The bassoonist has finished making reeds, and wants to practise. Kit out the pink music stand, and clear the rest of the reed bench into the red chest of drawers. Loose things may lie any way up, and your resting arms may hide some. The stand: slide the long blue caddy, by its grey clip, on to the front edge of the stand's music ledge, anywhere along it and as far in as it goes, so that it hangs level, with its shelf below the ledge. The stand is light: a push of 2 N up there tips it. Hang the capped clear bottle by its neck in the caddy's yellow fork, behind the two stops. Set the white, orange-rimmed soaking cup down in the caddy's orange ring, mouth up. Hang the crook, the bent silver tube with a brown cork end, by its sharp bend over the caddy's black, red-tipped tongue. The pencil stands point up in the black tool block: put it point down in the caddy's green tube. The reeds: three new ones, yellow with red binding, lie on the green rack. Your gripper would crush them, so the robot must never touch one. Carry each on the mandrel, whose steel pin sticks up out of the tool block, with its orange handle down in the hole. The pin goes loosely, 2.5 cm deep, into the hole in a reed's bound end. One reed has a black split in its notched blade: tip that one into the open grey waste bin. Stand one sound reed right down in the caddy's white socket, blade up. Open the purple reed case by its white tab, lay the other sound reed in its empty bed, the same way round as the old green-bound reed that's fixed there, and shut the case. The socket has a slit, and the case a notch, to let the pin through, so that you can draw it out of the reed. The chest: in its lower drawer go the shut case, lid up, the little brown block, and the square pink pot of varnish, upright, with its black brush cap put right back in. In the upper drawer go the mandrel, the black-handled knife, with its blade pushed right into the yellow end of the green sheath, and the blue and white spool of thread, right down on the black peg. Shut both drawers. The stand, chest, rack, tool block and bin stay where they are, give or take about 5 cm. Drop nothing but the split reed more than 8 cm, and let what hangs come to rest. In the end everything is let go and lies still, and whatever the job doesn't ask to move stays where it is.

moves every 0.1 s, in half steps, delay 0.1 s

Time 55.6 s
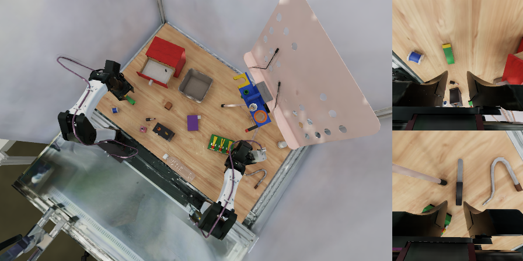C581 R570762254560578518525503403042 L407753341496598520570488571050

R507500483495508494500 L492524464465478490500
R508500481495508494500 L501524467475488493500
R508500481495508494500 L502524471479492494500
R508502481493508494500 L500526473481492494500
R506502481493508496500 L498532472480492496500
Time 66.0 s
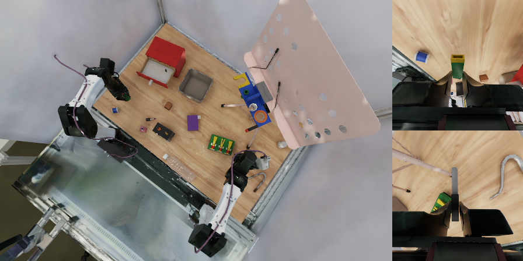C581 R564747254549578539527529408019 L404754338505600508577491563025

R410482493525490528490 L519456522523530492490
R406476493527490529490 L526454526526534491490
R403474497529488529490 L529454529530536490490
R410484494523490528490 L526456531529532492490
R406478493527488529490 L530454534532534491490
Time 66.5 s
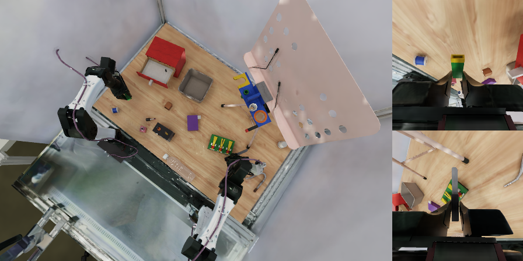C581 R550739254537575555527548417019 L408751338511599512587485546025

R406474495528488531490 L533454537534536489490
R414484494525490530490 L529456538532532491490
R408478494526488531490 L534454539534534489490
R406474495528488531490 L536454540536536490490
R414482496523488528490 L534454539534532489490
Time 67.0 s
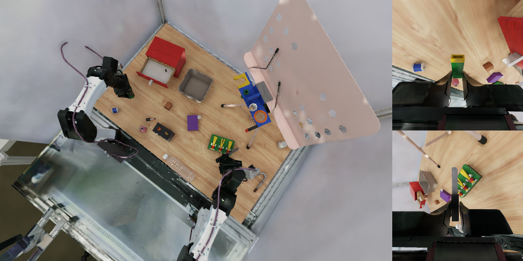C581 R538732254525567570525565429019 L413749339518597518594478526025

R412476495526488531490 L538452540537534488490
R411472497528488531490 L541452539537536488490
R422480496523490530490 L537452538534532489490
R417470499527488529490 L541450537537534488490
R416464501531490530490 L543450538537536488490
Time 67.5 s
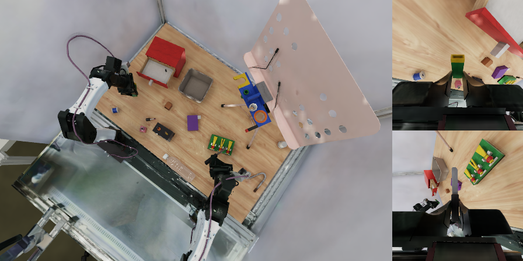C581 R523725253511557582521579442019 L419747341525594523596473504025

R427472501528490527490 L541450537537532488490
R424464503531490528490 L546448536537534486490
R427456506533494530490 L548446537539536487490
R436462506529494527490 L542448535536530485490
R436460506531496528490 L549446533537534486490
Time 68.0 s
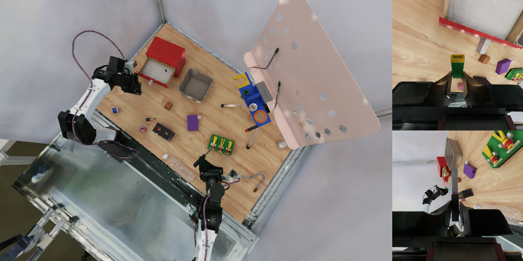C581 R507718251495542591514590459019 L425745343534590527594471481025

R441454508533500529490 L551446534540536485490
R450458508533502524490 L547446532537532486490
R444448506536500527490 L552444530538534484490
R449444510537506530490 L554444528540536485490
R462452510532506526490 L548446527536530483490
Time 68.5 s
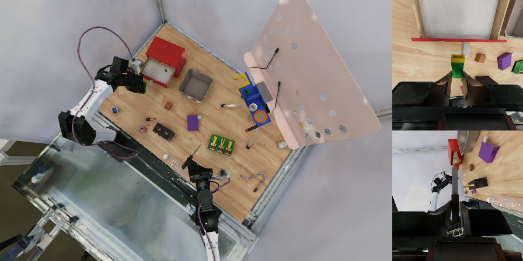C581 R494712251483526595504596474019 L432743344542586529587471460025

R477456516528506525490 L555442525539534482490
R502462528525512522490 L558440523541538481490
R517474536520512516490 L567438522545544482490
R522486540513508512490 L574438518547548481490
R518492530510504509490 L575438516547548481490
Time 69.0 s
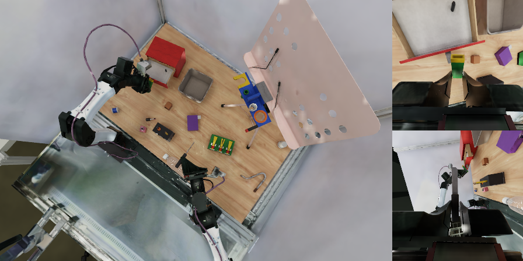C581 R489707254482513597495599486019 L440740345553579530574475438025

R504492516508498509490 L573436513548548479490
R487492500508492507490 L572436509548548479490
R485492496508492507490 L573436507549548477490
R488496497507494506490 L575436501549548477490
R490498497505496506490 L574436497547548476490
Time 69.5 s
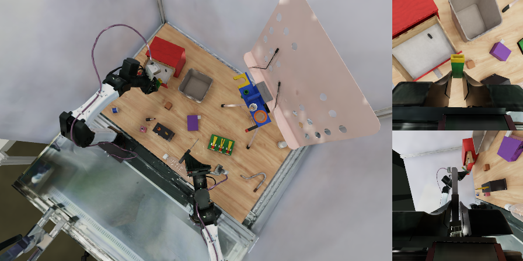C581 R492706257485511598494599488019 L452736344566570528552485416025

R490498497505496506490 L575434493547546476490
R490500497505496506490 L576432491547546474490
R490498497505496506490 L575432486549546475490
R492500498505496506490 L573432484548546472490
R492500498505496506490 L572430482548546472490
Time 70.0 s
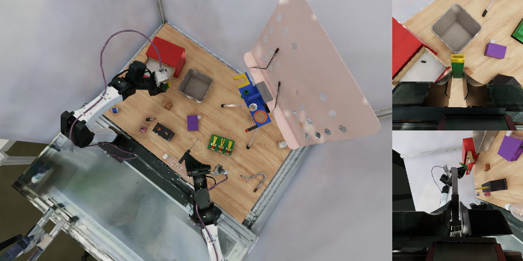C581 R492706257485511598494599488019 L464732340577560521526500403025

R490500497505496506490 L573426480548546470490
R490500497505496506490 L572426475549546468490
R492500498505498506490 L571426471549546468490
R492500498505498506490 L568428466547544468490
R492500498505496506490 L567424463547544468490
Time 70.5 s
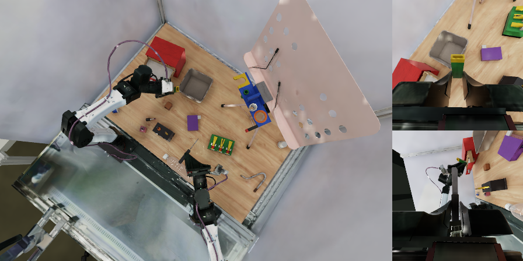C581 R492706257485511598494599488019 L476727334587549510500520402025

R490500497505496506490 L566424459547544466490
R490500497505496506490 L565426456547542466490
R492500498505498506490 L562428453546542465490
R492500498505496506490 L560428451546542463490
R490500497505496506490 L558428450546542463490
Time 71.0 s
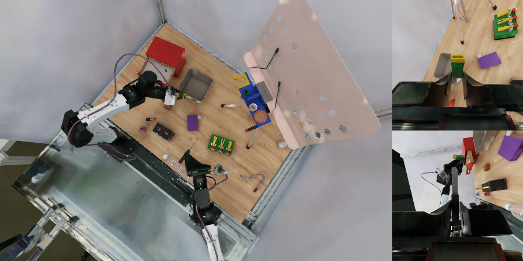C581 R492706257485511598494599488019 L488720325593536495478544413025

R490500497505496506490 L557432448544542463490
R492500498505498506490 L554434443544540463490
R492498498505496506490 L551440440542540462490
R490498497505496506490 L548444437542540462490
R490500497505496506490 L546442436541538460490
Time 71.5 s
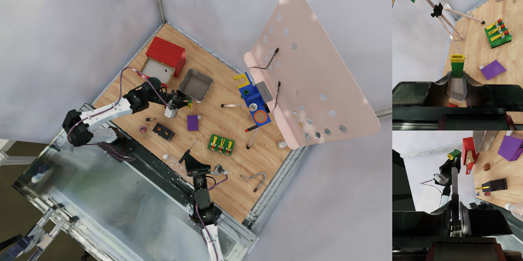C581 R492706257485511598494599488019 L496715315595526481468563429025

R492500498505498506490 L541444439538536461490
R492500498505496506490 L533448445536532463490
R490500497505496506490 L526450453530528467490
R490500497505496506490 L517456470522518473490
R492500498505498506490 L514462475519516477490
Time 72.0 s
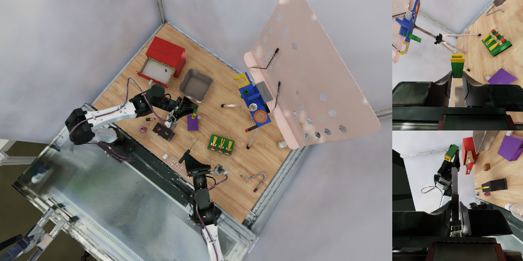C581 R492706257485511598494599488019 L503711304592517466467579449025

R492500498505496506490 L511464476517514478490
R490500497505496506490 L509468476514514479490
R490500497505496506490 L509472476512512481490
R492498498505498506490 L507472477512512481490
R492500498505496506490 L508472479512512481490
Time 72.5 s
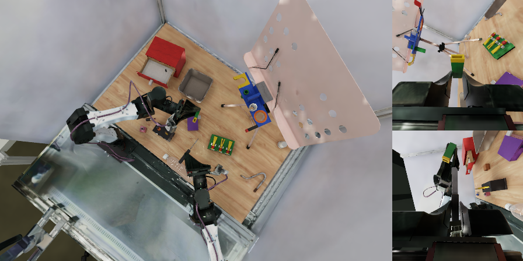C581 R492706257485511598494599488019 L505709300591513461469585457025

R490500497505496506490 L508472479512512481490
R490500497505496506490 L504474485511510484490
R492500498505498506490 L501476488508506486490
R492500498505496506490 L500476494505504489490
R490500497505496506490 L499478496503504488490
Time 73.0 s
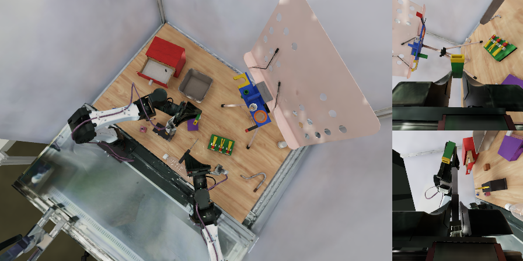C581 R492706257485511598494599488019 L506709297590511457471588462025

R490500497505496506490 L499476498503502490490
R492500498505498506490 L499478498503502490490
R492500498505496506490 L499480498503502490490
R490498497505496506490 L499478498503502490490
R490498497505496506490 L499480498503502490490
R492500498505498506490 L499480498502502492490
R492500498505496506490 L499480498502502492490
R490498497505496506490 L499480498502502492490
R490500497505496506490 L499480498502502492490
R492500498505498506490 L499480498502502492490
R492500498505496506490 L499480498502502492490
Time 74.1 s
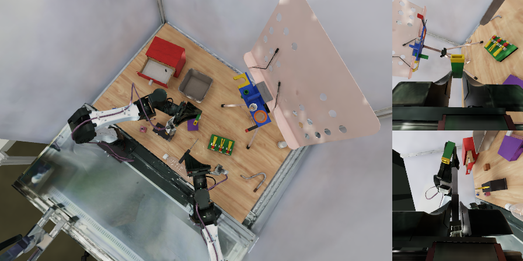C581 R492706257485511598494599488019 L506708297590510457472589463025

R490500497505496506490 L499482498502502492490
R490500497505496506490 L498486499
R492500498505498506490 L498490499
R492500498505496506490 L498494501
R490500497505496506490 L498496501
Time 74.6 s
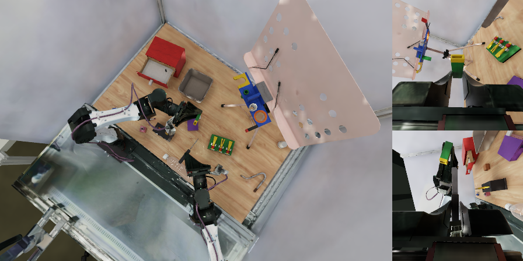C581 R492706257485511598494599488019 L506706297589508456474590464025

R490500497505496506490 L498496501
R492498498505498506490 L498498501
R492500498505496506490 L498498501
R490500497505496506490 L498498501
R490500497505496506490 L498498501
R492500498505498506490
R492500498505496506490 L506496479509508492490
R492498498505496506490 L513494456518518482490
R490498497505496506490 L512496458516518482490
R490500497505496506490 L518504453518520480490
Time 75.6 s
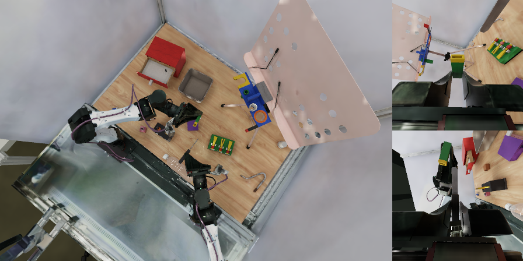C581 R492706257485511598494599488019 L507705293588506452477592469025

R492500498505498506490 L519512462518518480490
R492498498505498506490 L521512463518516480490
R492500498505496506490 L515510469515514484490
R490500497505496506490 L514512481512510487490
R490500497505496506490 L513512491509506490490
